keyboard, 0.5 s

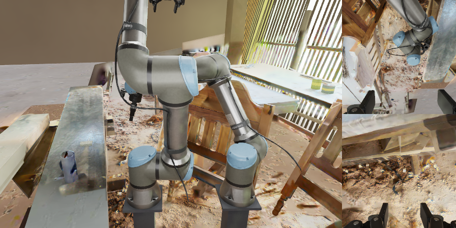R -246 550 1377, -24 97 -2, -8 0 100, 50. L -28 -47 1145, -20 78 59, -96 -4 -27, 88. Camera 1151, 0 36 93, 100 0 0

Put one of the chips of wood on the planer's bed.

R> a39 f124 w12 j2 L> x1
